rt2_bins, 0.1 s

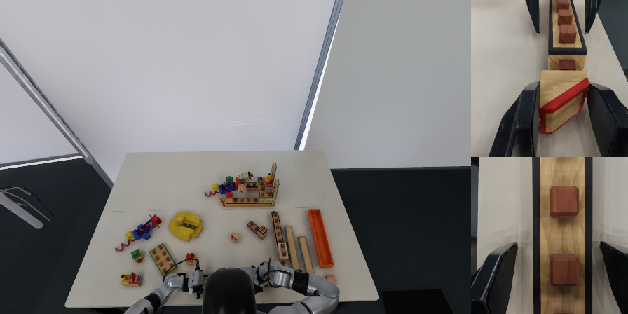R 173 -60 18, -3 50 -86, 100 3 -1, 56. L 176 53 23, 3 -97 -25, -100 -3 0, 31. Camera -64 -9 1015, 67 -3 -74, -4 -100 0

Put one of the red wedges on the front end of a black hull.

0 128 128 128 128 128 128 95 128 128 128 128 128 128 197
